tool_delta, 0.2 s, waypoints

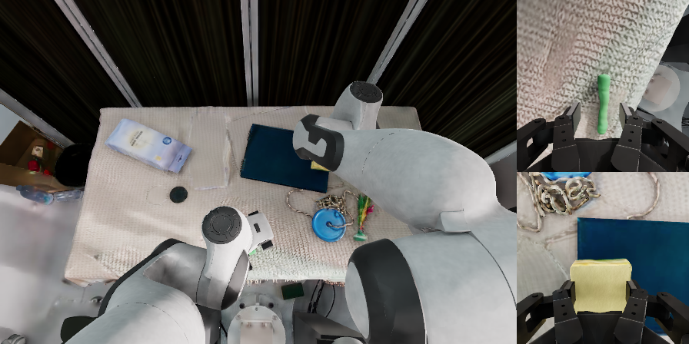R 211 797 371, -5 100 -1, -99 -5 15, 52. L -43 806 93, 5 100 -2, 40 -4 -92, 46. Camera 879, 1 93 38, 100 -1 0

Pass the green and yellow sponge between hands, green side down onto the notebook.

R491496514504497503460 L497506515501497502499
